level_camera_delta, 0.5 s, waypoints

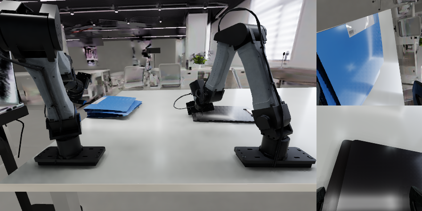R 226 284 829, 17 49 86, 97 -22 -7, 89. L -359 149 743, 1 43 90, 25 -87 42, 97. Camera 307, -1 30 95, 100 3 0

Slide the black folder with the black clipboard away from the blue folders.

R573504484496500495501 L517457506493519534501
